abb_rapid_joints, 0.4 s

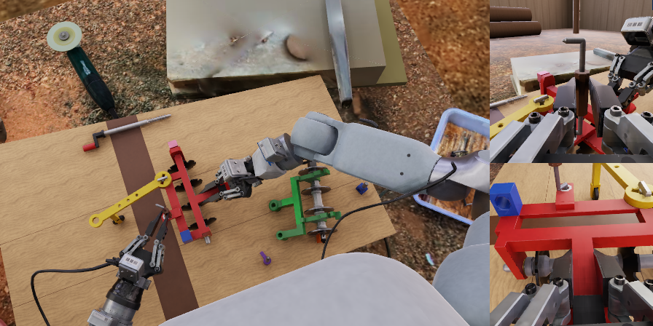R joints -35 49 -34 80 25 7 -46, 373 9 204, 0 87 -50, 100 0 0, 18. L joints 89 -51 -5 -94 -24 -37 16, 344 96 285, 73 -68 1, -68 -73 1, 12. Camera 101 9 1213, 30 -11 -95, -35 -94 0
T_ROB_R: MoveAbsJ [-34.9,49.1,-34.1,79.6,25.0,6.8,-46.3], vmax, fine, tool0;
T_ROB_R: g_MoveTo 18.0;
T_ROB_L: MoveAbsJ [89.0,-50.6,-5.3,-93.5,-24.1,-37.3,16.2], vmax, fine, tool0;
T_ROB_L: g_MoveTo 12.3;

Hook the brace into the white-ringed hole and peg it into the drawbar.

T_ROB_R: g_MoveTo 0.0;
T_ROB_L: MoveAbsJ [88.7,-50.3,-5.3,-92.9,-29.4,-36.2,19.3], vmax, fine, tool0;
T_ROB_L: g_MoveTo 0.0;
